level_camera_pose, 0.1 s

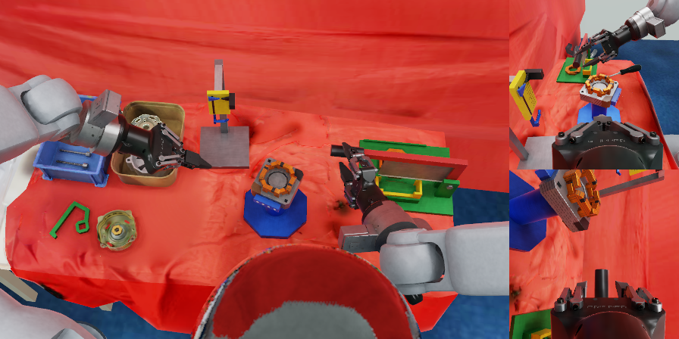R 173 962 533, -24 41 88, 3 -90 43, 45. L -87 916 487, 82 57 -3, -3 0 -100, 0. Camera 1107, 0 89 46, 100 0 0
R543741383476541588503410543045 L478729372582557497497500400000

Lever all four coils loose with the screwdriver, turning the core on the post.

R546742381479543588503410544045
